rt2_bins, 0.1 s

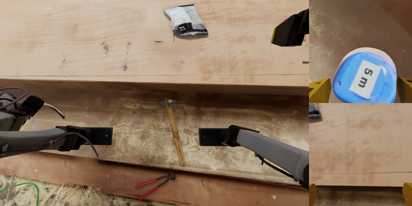R 278 -358 348, 47 -1 -88, 0 -100 1, 93. L 141 628 39, 40 55 -73, 79 -61 -3, 68. Camera 59 -3 616, 17 1 -98, 1 -100 -1

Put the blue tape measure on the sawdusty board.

0 128 128 128 128 128 128 0 128 129 127 129 127 128 183
